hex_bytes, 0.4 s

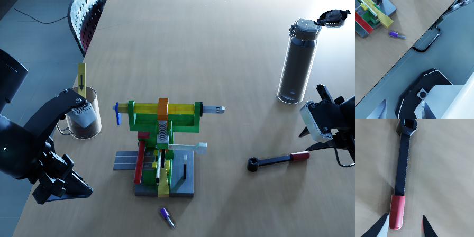R 272 541 555, -58 80 15, -26 -36 90, 29. L -136 403 326, 57 80 18, 59 -25 -77, 32. Camera 600, 0 65 76, 100 0 0

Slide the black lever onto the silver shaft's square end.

7C37ED80C8577F0848A647FE7FD803800800800A1E
